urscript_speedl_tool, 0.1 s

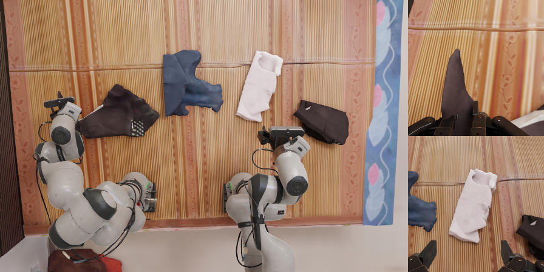R 333 1217 -118, 2 89 45, 100 -2 -1, 89. L -601 1463 -48, -30 92 27, 95 25 20, 20. Camera 1603, 4 99 -12, 100 -4 0

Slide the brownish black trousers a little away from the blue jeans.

speedl(in_tool([0.000, 0.000, 0.000, 0.00, 0.00, 0.00]), a=5) # right
rq_move(0) # right
speedl(in_tool([-0.008, -0.074, 0.008, -0.63, -0.05, -0.24]), a=5) # left
rq_move(254) # left
